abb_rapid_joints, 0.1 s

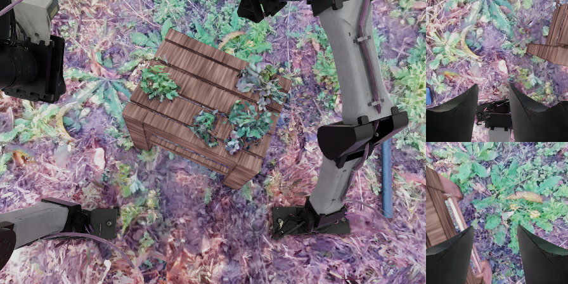R joints 17 118 138 -66 -24 -17, 453 -111 283, 49 58 -65, 71 -70 -8, 50. L joints -15 78 111 -91 -3 0, 232 258 338, 53 -8 -85, -22 -97 -5, 36. Camera -19 10 850, 27 -6 -96, -2 -100 6
T_ROB_R: MoveAbsJ [16.7,117.6,137.9,-65.9,-24.1,-16.6], vmax, fine, tool0;
T_ROB_R: g_MoveTo 49.9;
T_ROB_L: MoveAbsJ [-14.7,78.1,111.4,-91.1,-3.1,-0.1], vmax, fine, tool0;
T_ROB_L: g_MoveTo 36.0;

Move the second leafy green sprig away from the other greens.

T_ROB_R: MoveAbsJ [16.7,116.4,137.0,-65.6,-23.9,-16.7], vmax, fine, tool0;
T_ROB_R: g_MoveTo 49.8;
T_ROB_L: g_MoveTo 35.5;
